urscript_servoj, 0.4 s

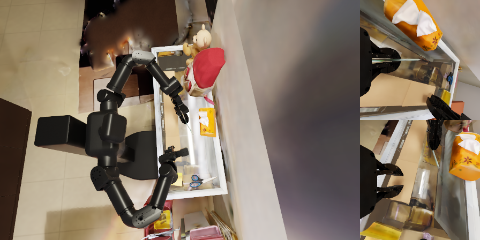R joints -114 -56 118 -125 -159 26 -49, 362 -94 48, 15 29 -95, 20 -94 -26, 31. L joints 60 128 45 -112 85 24 -12, 473 123 25, 26 -55 -80, -90 -43 0, 8. Camera 399 -257 1356, 2 29 -96, 100 -9 0
servoj([-1.9827, -0.9785, 2.0654, -2.1894, -2.7691, 0.4558, -0.8594]) # right
rq_move(179) # right
servoj([1.0400, 2.2273, 0.7770, -1.9515, 1.4756, 0.4174, -0.2169]) # left
rq_move(236) # left

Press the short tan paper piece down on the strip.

rq_move(177) # right
servoj([1.0474, 2.2318, 0.7738, -1.9457, 1.4714, 0.4156, -0.2150]) # left
rq_move(255) # left
